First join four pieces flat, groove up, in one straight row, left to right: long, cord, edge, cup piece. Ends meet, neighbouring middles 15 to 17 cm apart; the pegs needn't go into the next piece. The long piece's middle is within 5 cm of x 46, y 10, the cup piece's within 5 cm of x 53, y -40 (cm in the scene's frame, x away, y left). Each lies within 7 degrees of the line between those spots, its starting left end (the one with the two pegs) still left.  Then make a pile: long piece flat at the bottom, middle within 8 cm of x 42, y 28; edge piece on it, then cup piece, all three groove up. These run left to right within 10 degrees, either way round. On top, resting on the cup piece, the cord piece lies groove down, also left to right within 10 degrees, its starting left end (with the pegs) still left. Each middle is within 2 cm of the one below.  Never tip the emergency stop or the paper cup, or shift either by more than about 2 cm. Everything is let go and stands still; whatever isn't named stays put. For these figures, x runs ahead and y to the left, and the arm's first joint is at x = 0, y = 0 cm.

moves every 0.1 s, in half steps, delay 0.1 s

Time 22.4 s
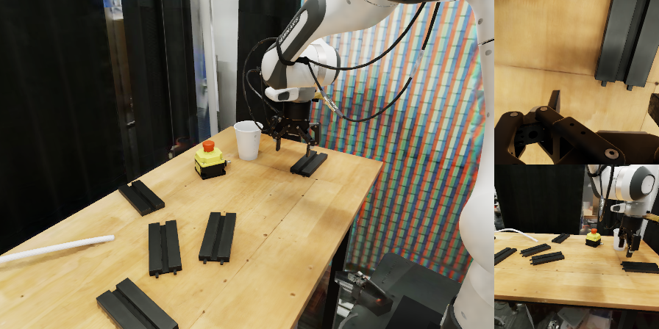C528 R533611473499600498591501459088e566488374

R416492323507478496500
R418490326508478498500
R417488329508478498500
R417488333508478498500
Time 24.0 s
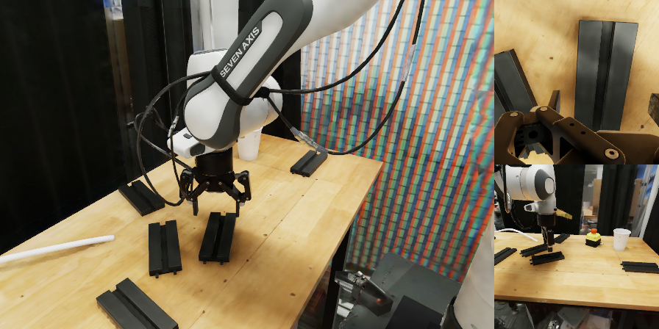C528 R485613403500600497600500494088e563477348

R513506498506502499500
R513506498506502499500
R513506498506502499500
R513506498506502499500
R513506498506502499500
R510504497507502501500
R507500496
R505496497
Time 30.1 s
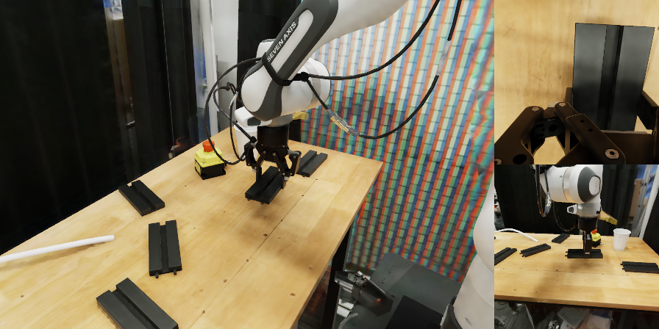C528 R519612439500600501588500453064e569478356

R558568592498510501490
R534574566
R515570551
R501550538
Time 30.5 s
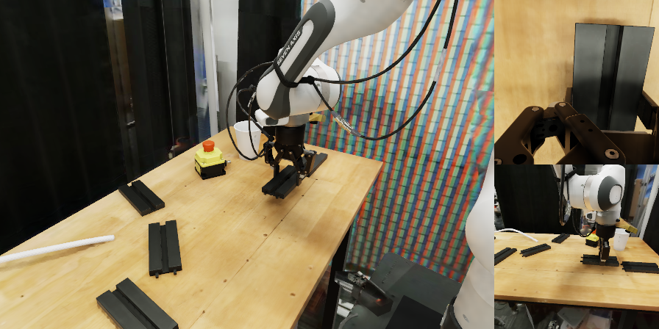C528 R529620451501600499584498446064e567482365

R496532527
R496518522
R497510520
R497508517
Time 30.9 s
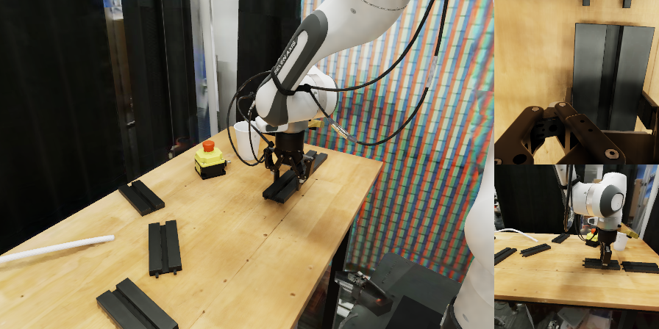C528 R529623452502600499584498447064e566484368

R497510517
R498510514
R498510514
R498510514
R498510514
R498510514
R500510513
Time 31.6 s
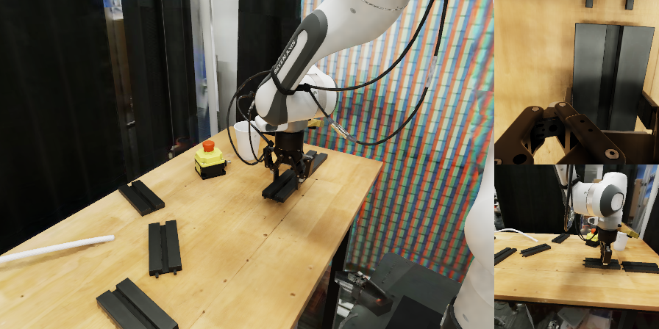C528 R529623453501600499585499447064e566485368

R500510509
R500508504
R499504503
hold
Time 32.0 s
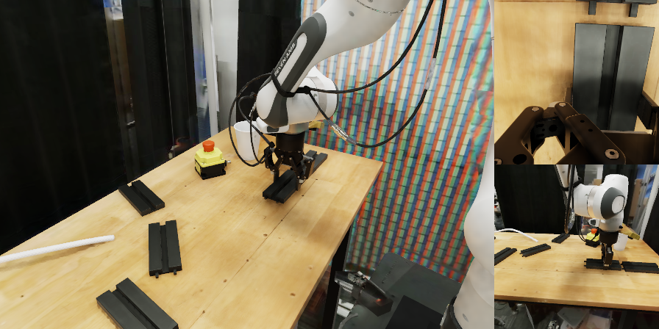C528 R529624454500600500585500447064e565485369

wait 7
R501502502
R505504506
R508504512
R509504513
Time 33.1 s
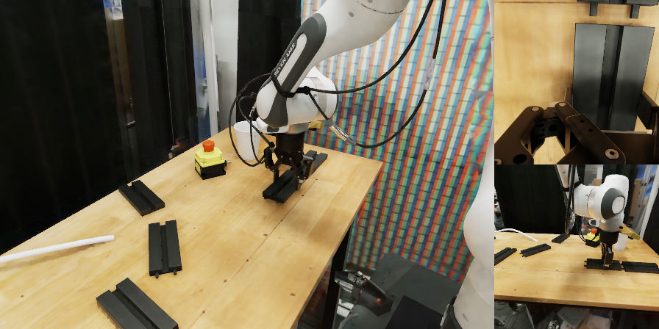C528 R530624455500600500585500447064e565485369

R505504511
R501506506
R498508501
R497508499
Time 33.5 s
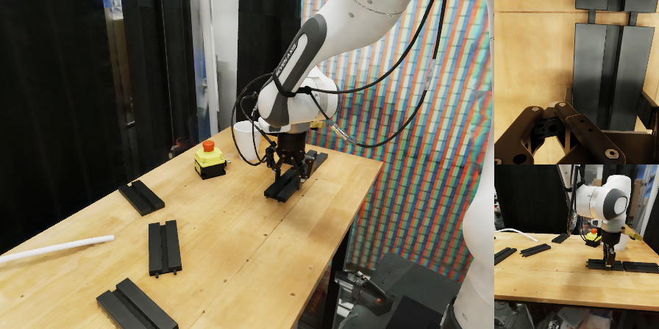C528 R530625456500600500585500447064e566486370

R497506499499500498525
R498504501500500500525
R500504500499500498525
R500504500499500498515
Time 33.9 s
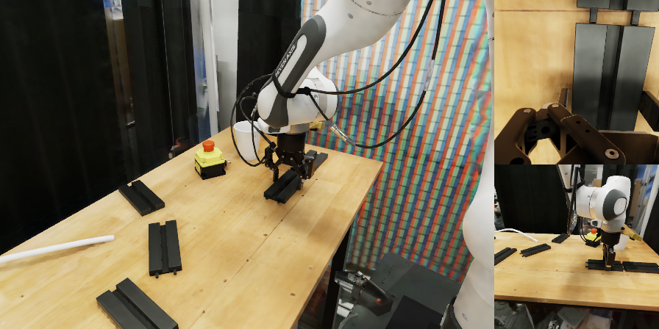C528 R530625456500600500585500447084e565486370

R498472496499500498505
R495438496
R464412465499488498500
R435394430497476499500
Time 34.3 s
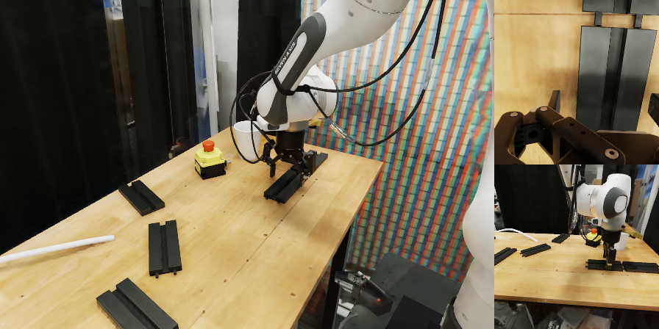C528 R529622457499600501585501448088e566485369

R401416394498462496500
R386446370499456494500
R383476355499452494500
R387494353498452492500
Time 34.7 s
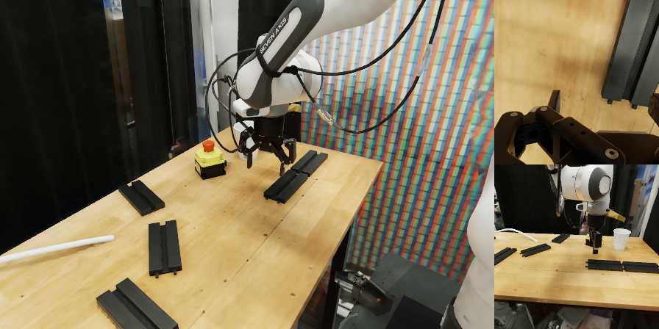C528 R507610443497600501594503466088e565481360

R392498360500452491500
R394496368501452493500
R394494372501452493500
R393494375502452495500
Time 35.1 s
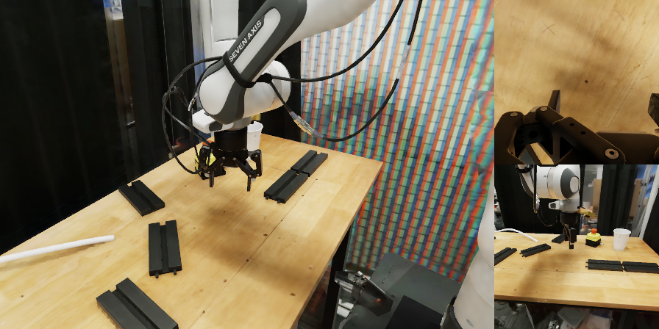C528 R488610425497600500599503487088e562480356

R390494381504452494500
R386496387504454494500
R394506403503458492500
R405516416503462492500
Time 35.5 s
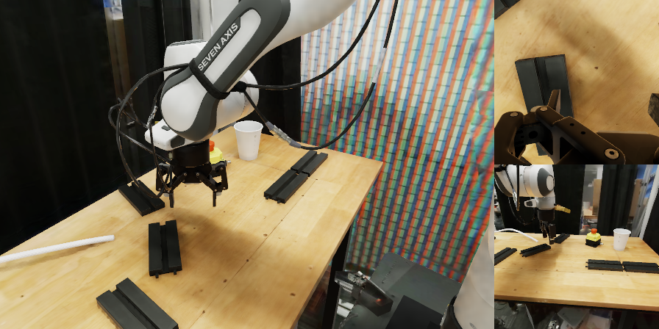C528 R467609402496600500599504514088e556481352

R431526443502476490500
R450532463502486490500
R477526485502494490500
R493518499503500492500
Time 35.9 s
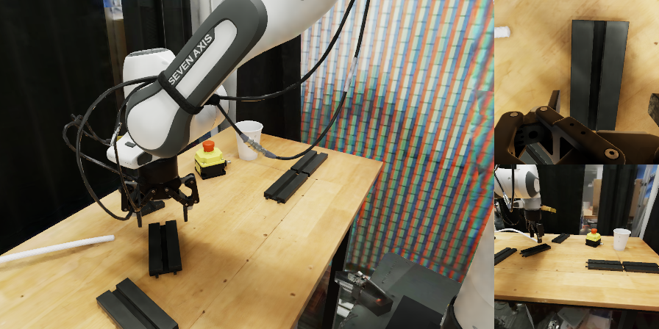C528 R456612393497600499597503526088e551483352

R503508505503502492500
R507502505503502492500
R509500504504502494500
R511502503503502492500
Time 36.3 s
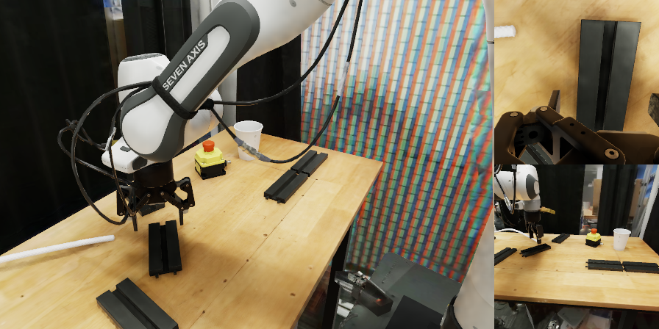C528 R455613393497600499597504526088e550484353

R513502503503502492500
R513502503503502492500
R513502503503502492500
R513502503503502492500
R513502503503502492500
R509502504504502494500
R505502502
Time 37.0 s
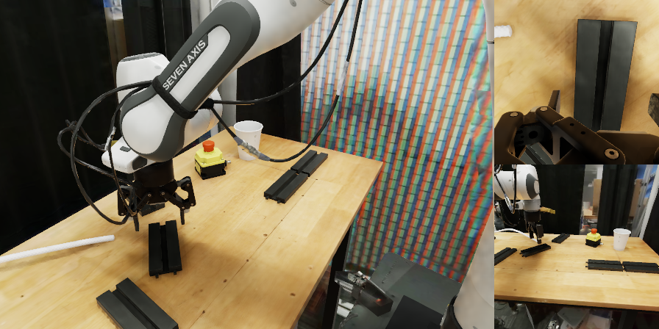C528 R456613394499600500597501525088e550484353

hold
hold
hold
R500524504
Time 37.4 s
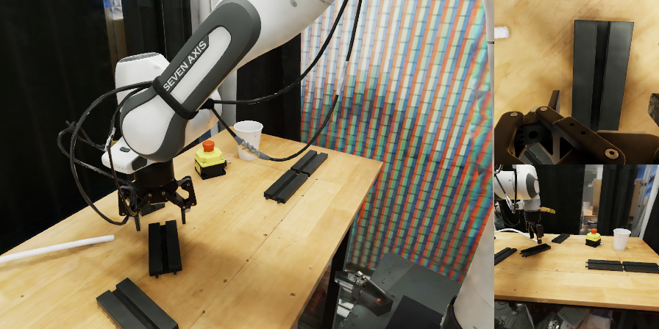C528 R456613394499600500597501525088e549485353

R497546508
R496562509
R490568512
R488558511
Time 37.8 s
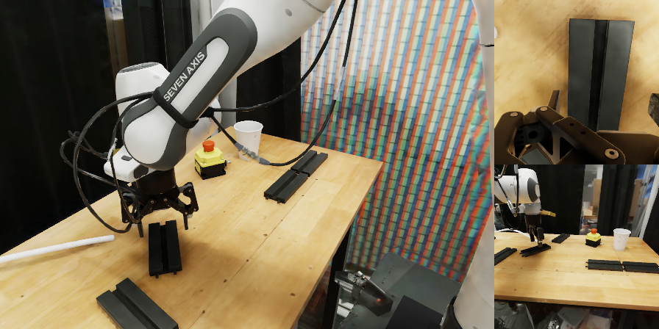C528 R457620394502600500597498525088e547487355

R487546509
R486526507
R488512506
R489500505503500505460
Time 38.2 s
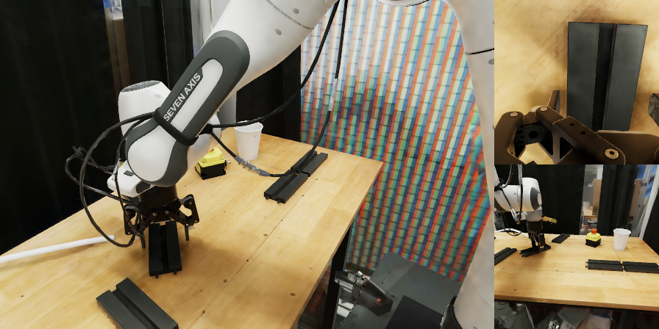C528 R457625394502600499597498525088e544490357

R489496505503500505460
R491496505503500505460
R493498504503500505470
R495478503502500504480
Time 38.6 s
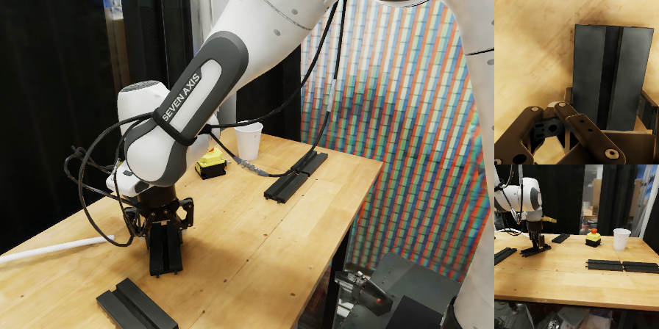C528 R456625395502600499597498525064e544490357

R495456503502500504481
R495444503502500504481
R500436500
R504448495
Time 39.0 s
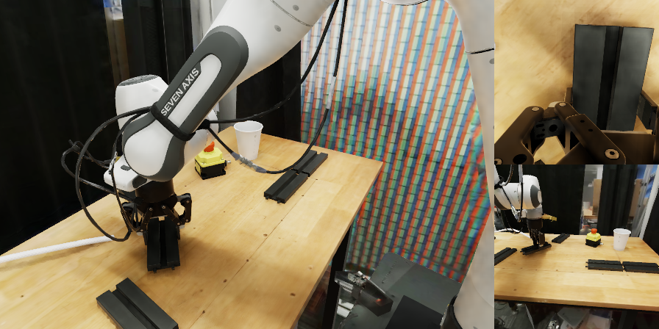C528 R455622396501600500597499525064e545489357

R507464492
R508480489
R508488489
R508490489
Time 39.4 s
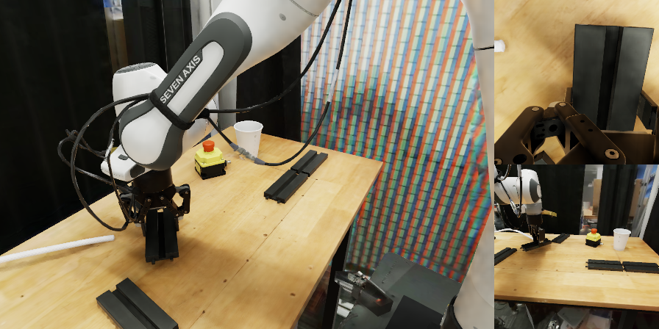C528 R455617396501600501597499525064e546487355

R508490489
R508490489
R508490489
R506492490
R508494494
R507496496
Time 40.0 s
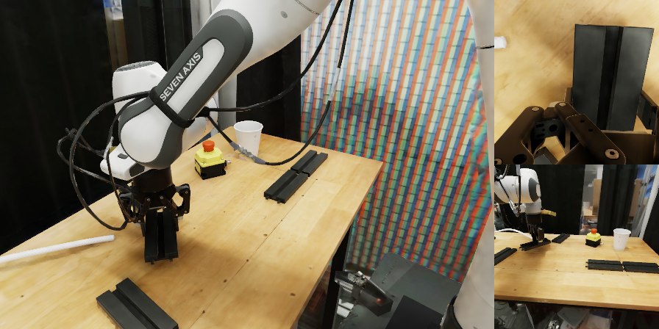C528 R455616395501600501597499524064e547487355

R506500499
R504500500
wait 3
R531500513498514501490
R559500524498528501490
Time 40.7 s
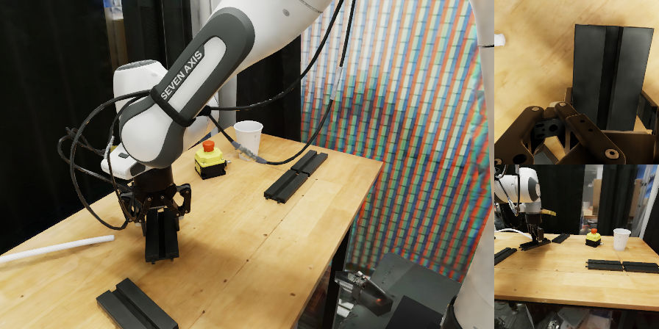C528 R456616395501600500597499523064e548486354

R603498544501552502490
R634496560503568501490
R651494567504580503490
R660492567505584504490
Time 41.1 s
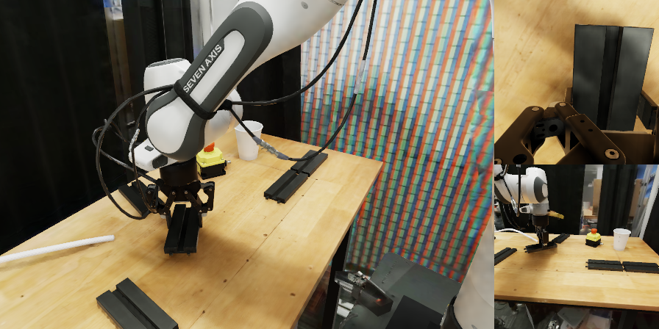C528 R473617403502600498600497494064e555482354

R657494566505586504490
R654498563505586504490
R628516558505564504490
R605532556505540504490
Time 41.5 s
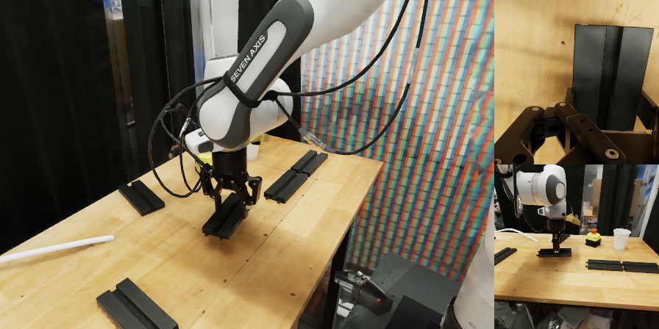C528 R495617412502600497591497458064e563478352

R567542547505520504490
R538546539505510504490
R509536527505504504490
R495526521
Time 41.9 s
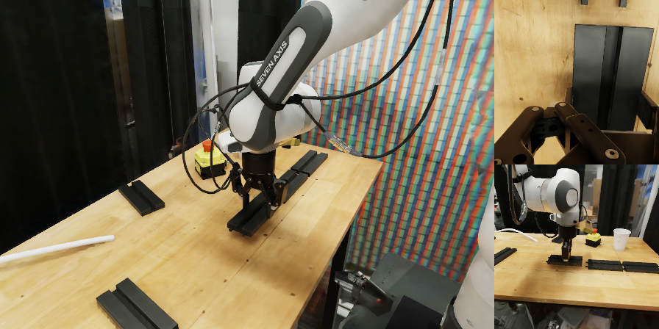C528 R508621418501600497585498447064e566478353

R489516517
R489512517
R489510517
R489510517
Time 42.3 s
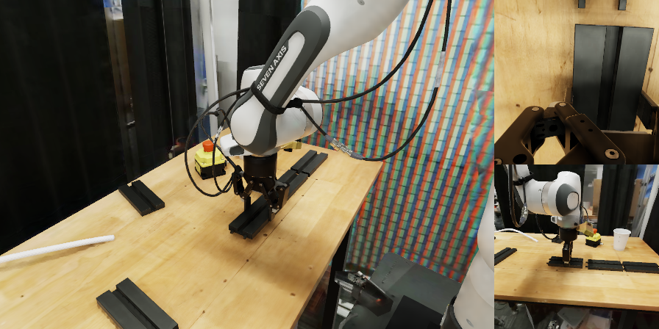C528 R509622418501600497584498446064e565478354

R489510517
R489510517
R491508513
R494508510
R495504507
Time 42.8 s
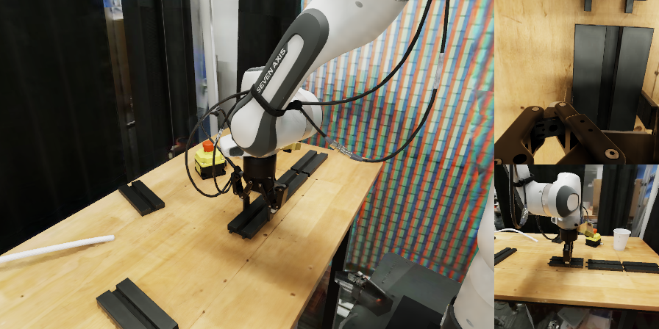C528 R508624419499600499584500447064e565479355

R495500507
R495498507
R495498507
R494498505
R494498505
R494498505
R494498505
R494500505
R496500505
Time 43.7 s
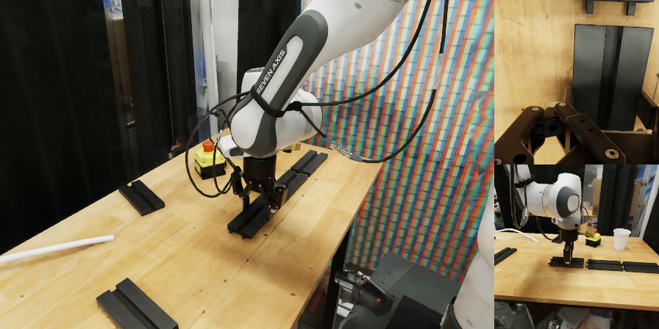C528 R508624420499600499585500447064e565479355

hold
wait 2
R502504504
R505506509
R508506512
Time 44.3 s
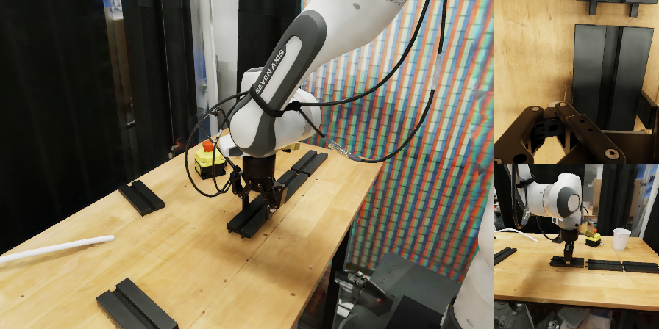C528 R508624421499600499585500447064e564479355

R510504515
R506504512
R504504507
R501506502
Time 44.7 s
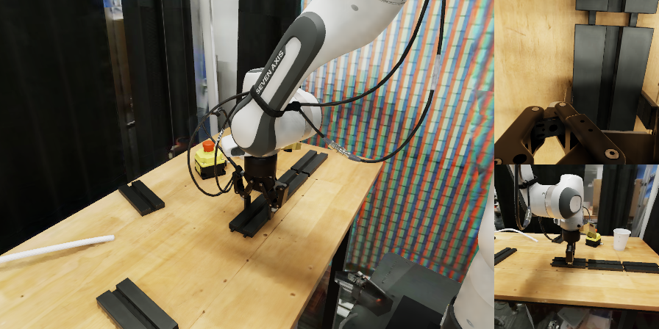C528 R509624422499600499585500447064e564479356

R500506500
R500504500500500500525
R500502500500500500525
R500502500500500500525
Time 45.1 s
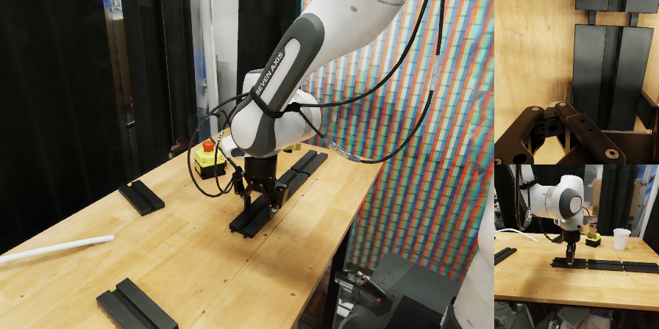C528 R509625422500600499585500447069e564480357

R500502500500500500515
R497472499500500500505
R495440496
R472412463500478500500
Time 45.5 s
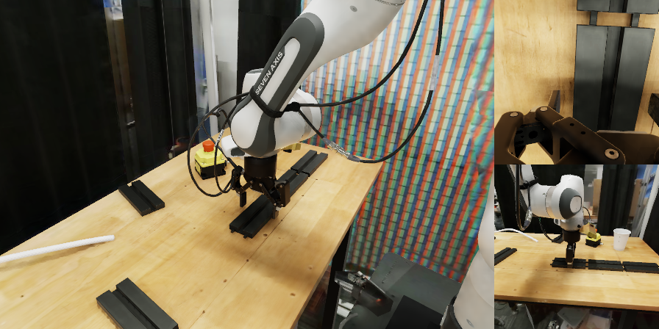C528 R508624423499600499585500447088e564479356

R453392425499458498500
R427412384501438497500
R416440359501426497500
R415470348502420495500
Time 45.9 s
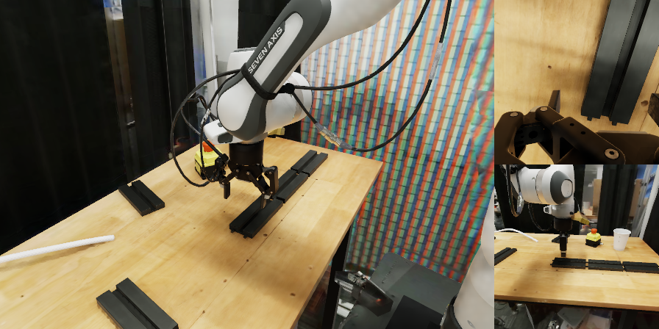C528 R497612414497600500594502466088e567476349

R422490347502418495500
R425496354504418494500
R426494360504416494500
R422494365504416494500
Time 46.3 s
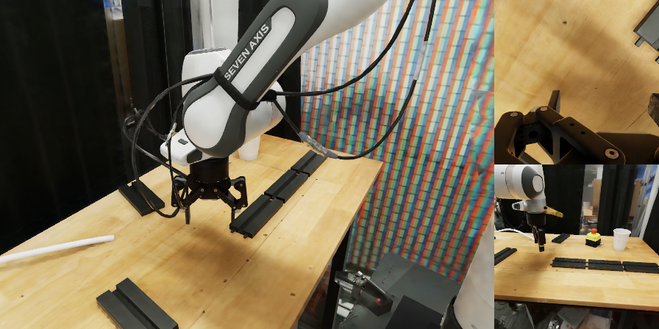C528 R480610390497600499600503508088e565475343

R417494369504416494500
R410496373504418494500
R408500376504418494500
R416510393504428494500
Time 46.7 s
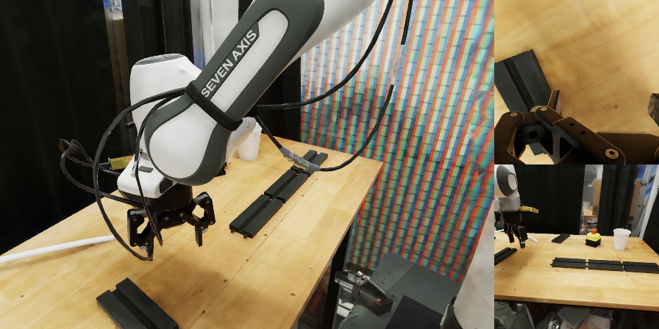C528 R466609368497600500587503549088e561476340

R423518407504436494500
R441524433504458494500
R457528455501476493500
R477520481501490493500
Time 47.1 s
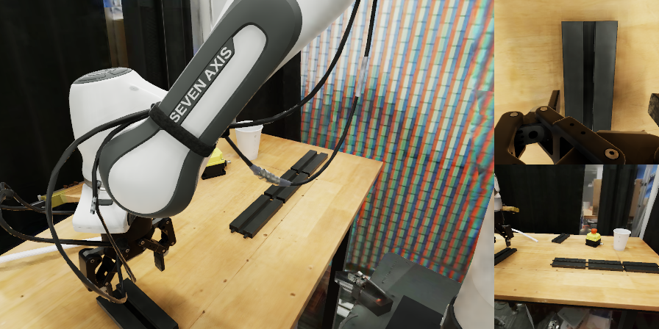C528 R453612351497600499568503573088e553479340

R491512496502496495500
R500504504504498494500
R505498506504498495500
R507496505504498495500
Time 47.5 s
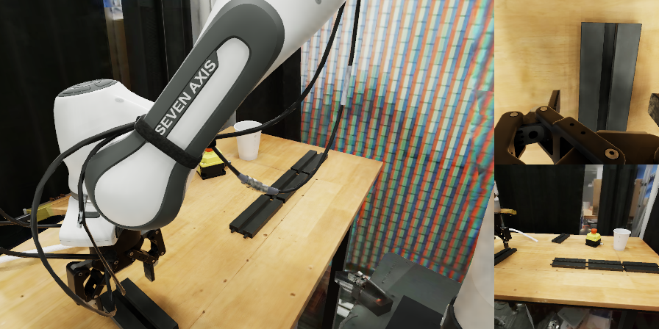C528 R451614349497600499567503574088e550481341

R507496505504498495500
R507496505504498495500
R507496505504498494500
R509496504504498494500
R509496504504498494500
R509498504504498495500
R509498504504498495500
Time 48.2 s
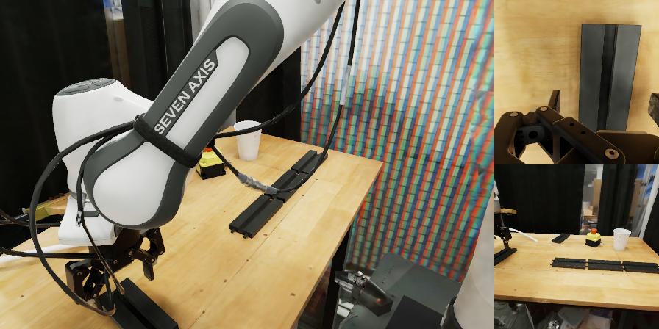C528 R451613350497600499567503574088e550481341

R509498504504498495500
R507520510504498495500
R505544513504498495500
R504560512
R497568513
R494558510
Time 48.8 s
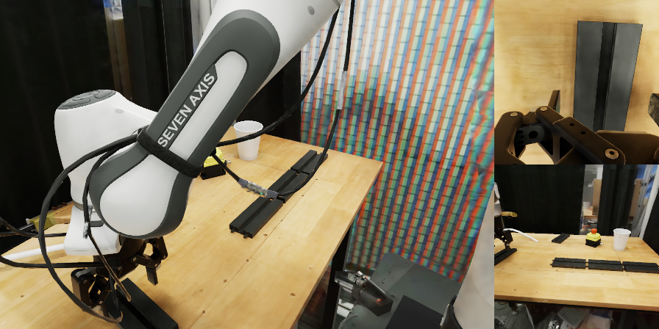C528 R452618350499600500565501576088e548483343

R493546508
R492526506
R491512505
R491500505503504501460
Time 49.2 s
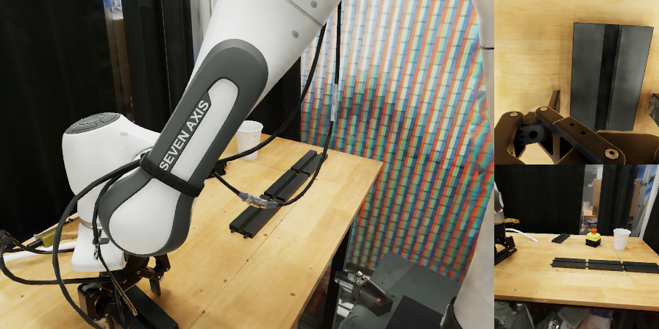C528 R452626351500600499565501576088e544486345

R493494504503504501460
R496494505503504501460
R499496503503504501470
R502476504503502501480
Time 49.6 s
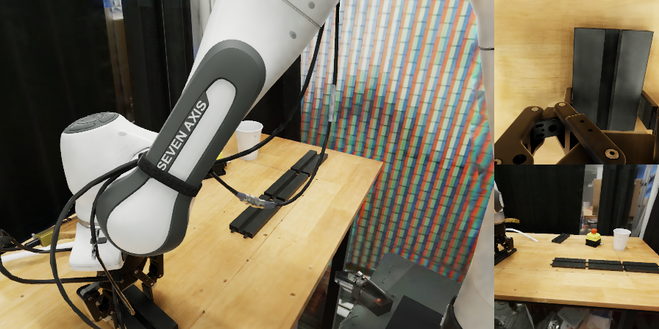C528 R451625351500600499565501576065e543486345

R502456504503502501480
R502442504504502498480
R507434501
R511446499
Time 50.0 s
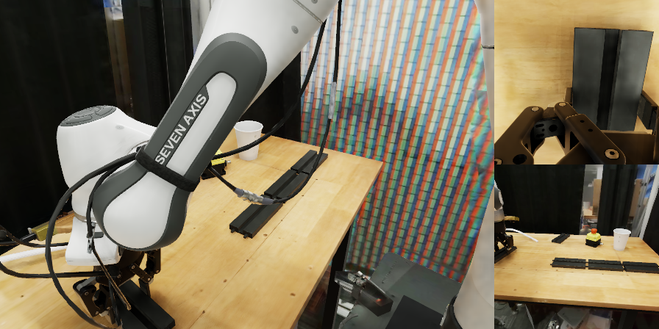C528 R450622352499600500565501576064e544485345

R513462498
R514478497
R514486497
R514488497
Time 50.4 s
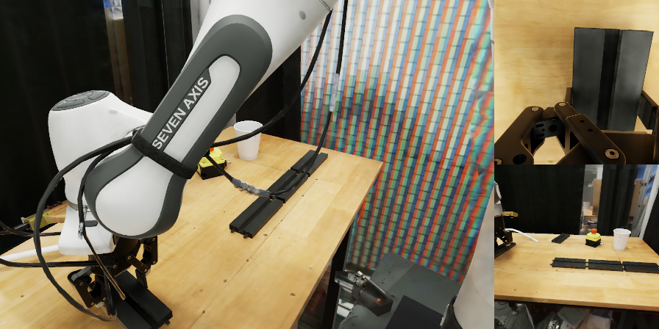C528 R449618352499600501565500576064e547483343

R514488497
R514488497
R513488498
R509490500
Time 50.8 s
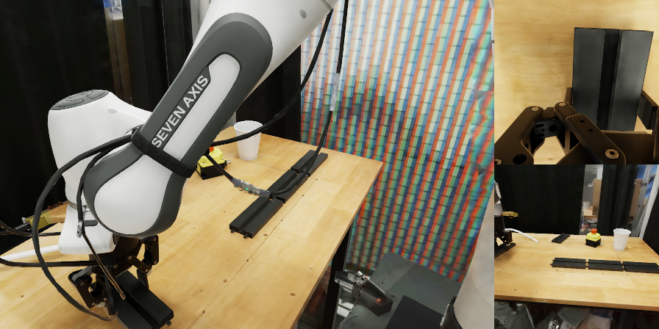C528 R450617352500600501566500575064e547483343

R507494501
R507498501
R506502499
R506504499
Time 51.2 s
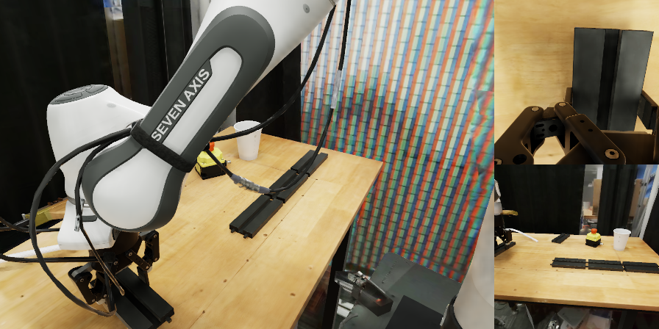C528 R451616352500600501566499575064e548483343

R506504499
R506504499
R506504499
R506502499
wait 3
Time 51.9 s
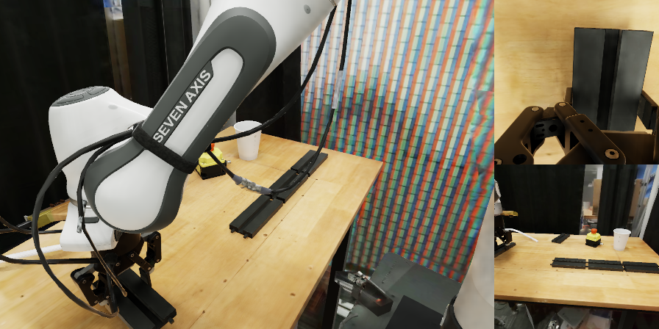C528 R452616352501600501566499575064e548482343

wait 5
R507502510499514503490
R517502520499528503490
R534500536501550502490
R545500549501566502490
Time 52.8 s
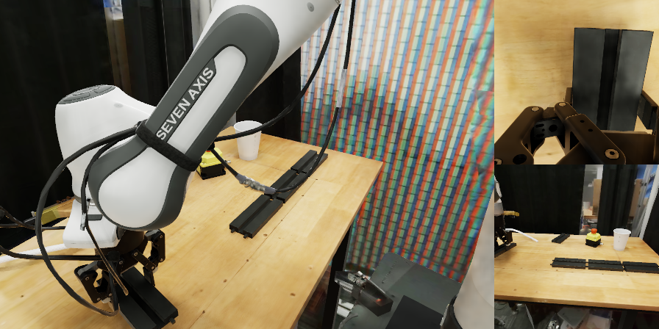C528 R454616354501600499574500568064e550482343

R553498556503576501490
R559496558503580501490
R559496558504582503490
R560496555502584504490
